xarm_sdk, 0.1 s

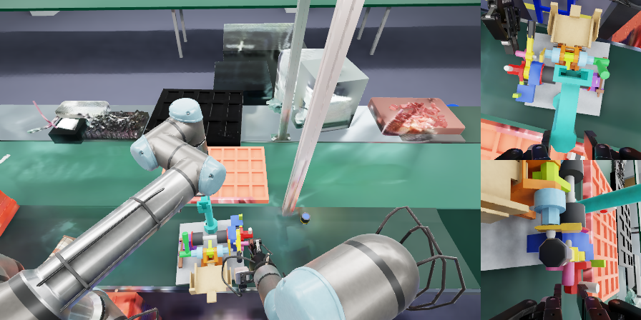R 342 -8 99, 79 24 -57, 57 6 82, 21. L 449 165 293, 1 -2 -100, -29 96 -2, 42. Camera -59 10 974, 68 4 -73, 5 -100 0
right.set_servo_cartesian([341.6, -8.3, 98.8, 124.6, -4.9, 103.2])
right.set_gripper_position(206)
left.set_servo_cartesian([448.8, 165.0, 292.6, -179.0, 0.4, -163.2])
left.set_gripper_position(405)

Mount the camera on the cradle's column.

right.set_servo_cartesian([342.2, -28.0, 103.1, 125.6, -9.4, 100.2])
right.set_gripper_position(203)
left.set_servo_cartesian([448.8, 165.0, 305.1, -178.9, 0.4, -163.2])
left.set_gripper_position(401)
